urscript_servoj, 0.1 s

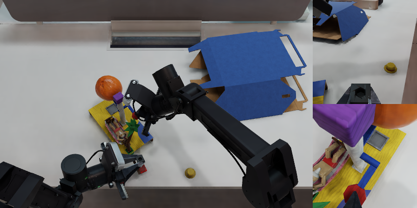R joints 34 129 113 -38 -24 -32, 437 72 115, 20 63 -75, 96 -29 0, 0. L joints -21 103 20 71 44 10, 298 66 94, 42 -89 -16, -90 -43 1, 20. Camera -3 10 867, 53 1 -85, 1 -100 -1
servoj([0.5926, 2.2533, 1.9695, -0.6665, -0.4155, -0.5613]) # right
rq_move(255) # right
servoj([-0.3651, 1.7897, 0.3567, 1.2356, 0.7597, 0.1703]) # left
rq_move(198) # left

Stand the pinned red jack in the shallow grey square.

servoj([0.5915, 2.2600, 1.9782, -0.6798, -0.4063, -0.5621]) # right
rq_move(254) # right
servoj([-0.3648, 1.7459, 0.3629, 1.1932, 0.7601, 0.1726]) # left
rq_move(255) # left
